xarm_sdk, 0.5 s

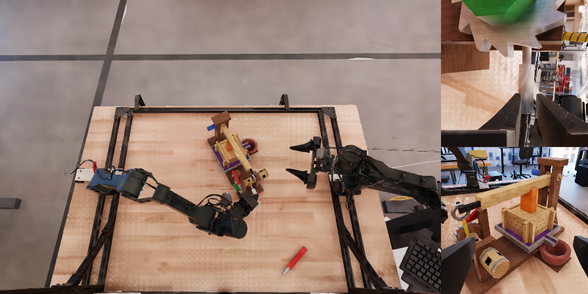R 60 -231 181, 24 95 -21, 97 -25 0, 78. L -51 -109 80, 64 -70 -32, 17 -28 95, 11. Camera -298 5 1043, 43 1 -90, 1 -100 -1
right.set_servo_cartesian([59.7, -231.0, 180.7, -178.7, -77.9, 74.2])
right.set_gripper_position(830)
left.set_servo_cartesian([-51.2, -109.2, 80.2, 108.8, -3.1, 41.1])
left.set_gripper_position(120)

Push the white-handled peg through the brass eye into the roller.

right.set_servo_cartesian([59.8, -231.1, 180.8, -178.6, -77.9, 74.2])
right.set_gripper_position(844)
left.set_servo_cartesian([-41.1, -104.1, 78.5, 108.8, -3.8, 41.5])
left.set_gripper_position(0)
